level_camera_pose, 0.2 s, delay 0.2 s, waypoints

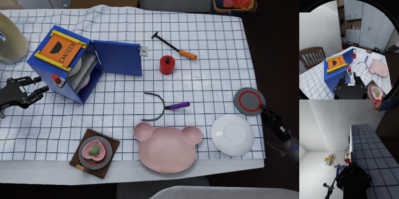R 415 851 306, -52 0 86, 0 100 0, 8. L -300 604 284, 72 37 59, 63 0 -78, 32. Camera 856, 0 93 37, 100 0 0
R604713326448500586500600500008 L425651321572537559563500422032

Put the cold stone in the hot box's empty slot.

R604704327449500586500600500000 L425651321572537558563500422034
